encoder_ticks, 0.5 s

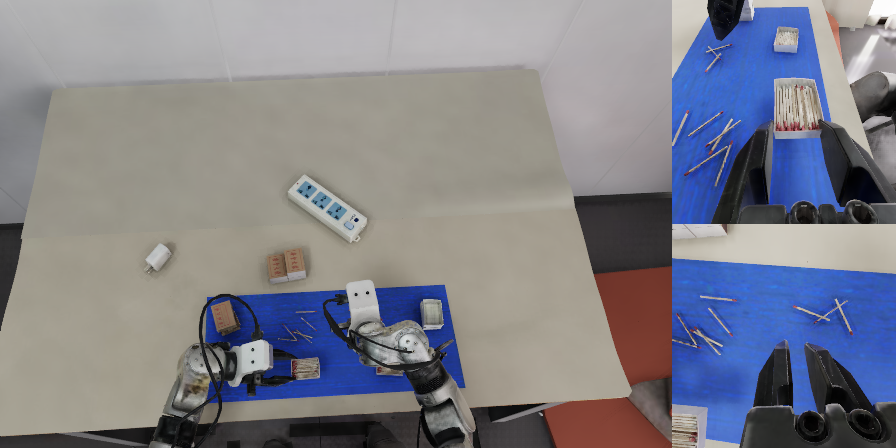R joints -50 -13 20 8 104 68 -82, 322 -24 61, 45 15 -88, 19 -98 -6, 11. L joints -16 46 -12 2 -19 9 -75, 242 90 55, 5 -88 -48, -100 -6 1, 31. Camera 60 19 1020, 44 -1 -90, 0 -100 1
1483,1898,2270,2137,3235,2823,1117,11,1868,2570,1914,2070,1836,2148,1190,31

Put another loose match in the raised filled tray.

1468,1975,2248,2246,3145,2619,1023,13,1868,2570,1914,2070,1836,2148,1190,30
